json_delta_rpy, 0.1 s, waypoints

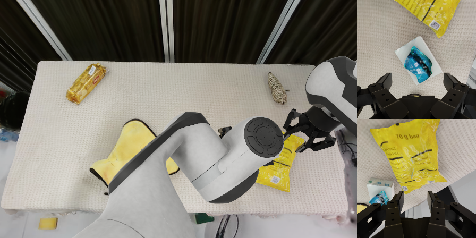R 466 -328 187, -30 23 -92, -62 -79 0, 40. L 416 -130 159, 12 2 -99, -97 -20 -12, 85. Camera 252 -5 849, 37 2 -93, 8 -100 0

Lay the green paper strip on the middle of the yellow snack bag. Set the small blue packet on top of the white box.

{"right": {"position": {"x": -1.2, "y": 1.0, "z": 2.3}, "rotation": {"roll": -0.1, "pitch": -0.3, "yaw": 0.1}}, "left": {"position": {"x": 1.2, "y": -0.5, "z": -1.9}, "rotation": {"roll": 0.3, "pitch": 0.0, "yaw": -0.1}}}
